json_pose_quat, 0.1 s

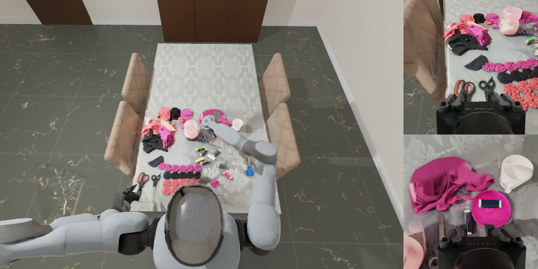R 681 -103 62, 37 -19 -91, -46 -89 0, 34. L 278 341 132, 74 -12 -67, -17 -99 0, 33. Camera -81 -20 1306, 51 1 -86, 2 -100 0
{"right": {"position": [0.681, -0.103, 0.062], "rotation": [0.051, 0.950, -0.229, 0.208], "gripper": 0.034}, "left": {"position": [0.278, 0.341, 0.132], "rotation": [0.033, 0.909, -0.078, 0.408], "gripper": 0.033}}

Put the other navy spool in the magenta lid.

{"right": {"position": [0.669, -0.081, 0.066], "rotation": [0.046, 0.952, -0.213, 0.213], "gripper": 0.033}, "left": {"rotation": [0.032, 0.909, -0.078, 0.408], "gripper": 0.034}}
